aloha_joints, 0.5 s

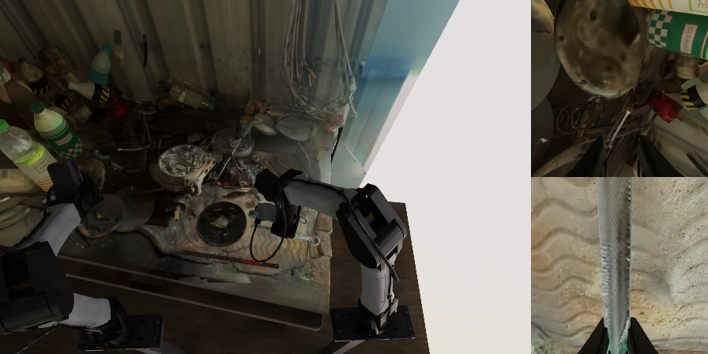R joints 40 109 75 -59 -1 -31, 251 -118 56, -6 -3 -100, 95 -32 -4, 13. L joints 16 82 48 -5 -9 -107, 382 469 156, 69 36 -63, 47 44 77, 22. Camera -149 -49 940, 56 -1 -83, -3 -100 -1
[0.287, 1.432, 0.834, -0.090, -0.150, -1.865, 0.22, 0.694, 1.905, 1.310, -1.037, -0.010, -0.548, 0.13]

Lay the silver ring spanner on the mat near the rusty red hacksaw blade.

[0.287, 1.432, 0.834, -0.090, -0.150, -1.864, 0.22, 0.779, 1.813, 1.134, -0.877, -0.016, -0.663, 0.00]
